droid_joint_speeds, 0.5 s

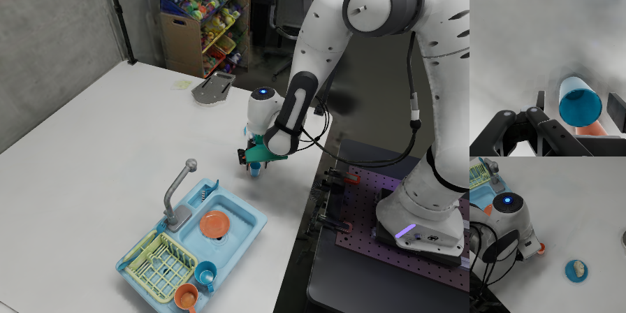R joints -19 39 4 -133 -17 171 63, 473 -100 46, 0 0 -100, 87 50 0, 66. Camera 299 539 884, 24 -60 -76, -93 -38 0

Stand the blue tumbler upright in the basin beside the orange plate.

[-0.03, 0.01, 0.02, 0.01, -0.07, -0.01, 0.05, 0.24]
